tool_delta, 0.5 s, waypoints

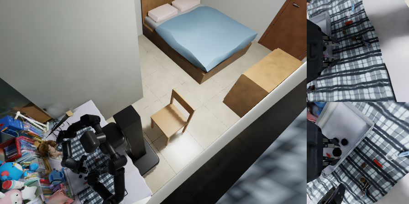R -713 1779 202, 5 99 -13, 98 -7 -20, 31. L -579 1773 178, -16 98 10, 36 15 -92, 41. Camera 1846, 0 86 51, 100 0 0

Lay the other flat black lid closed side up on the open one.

R448504523510513521490 L538436524484511491499
